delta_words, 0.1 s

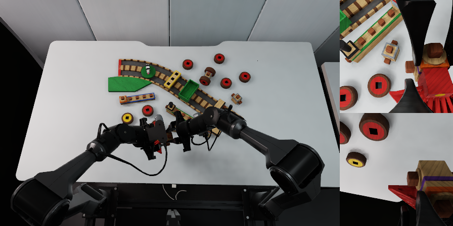R -4 813 229, -63 77 -6, 24 13 -96, 31. L -44 807 219, 48 85 23, 24 13 -96, 48. Camera 954, 0 93 37, 100 0 0

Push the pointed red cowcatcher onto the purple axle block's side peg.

R left 13 down 9 away 2 tipnear 2 tipright 3 close 15 L left 12 up 13 near 5 tipnear 2 ccw 1 open 1
